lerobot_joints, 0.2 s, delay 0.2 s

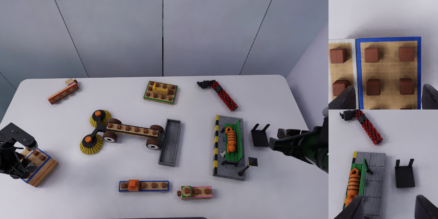R joints -8 37 -41 3 52 -3, 207 -328 285, 70 -5 -71, -9 -100 -1, 45. L joints 35 82 -36 -21 42 80, 223 385 90, 22 -14 -97, -52 -85 1, 60. Camera 2 -33 704, 55 -1 -83, -2 -100 0
{"right_j1.pos": -7.5, "right_j2.pos": 37.5, "right_j3.pos": -41.1, "right_j4.pos": 2.9, "right_j5.pos": 52.3, "right_j6.pos": -3.4, "right_grip.pos": 45, "left_j1.pos": 35.5, "left_j2.pos": 81.8, "left_j3.pos": -35.5, "left_j4.pos": -21.4, "left_j5.pos": 42.2, "left_j6.pos": 80.0, "left_grip.pos": 60}

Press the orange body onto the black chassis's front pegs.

{"right_j1.pos": -7.5, "right_j2.pos": 37.5, "right_j3.pos": -41.1, "right_j4.pos": 2.9, "right_j5.pos": 52.3, "right_j6.pos": -3.4, "right_grip.pos": 46, "left_j1.pos": 34.1, "left_j2.pos": 83.7, "left_j3.pos": -34.5, "left_j4.pos": -22.5, "left_j5.pos": 39.2, "left_j6.pos": 81.2, "left_grip.pos": 59}
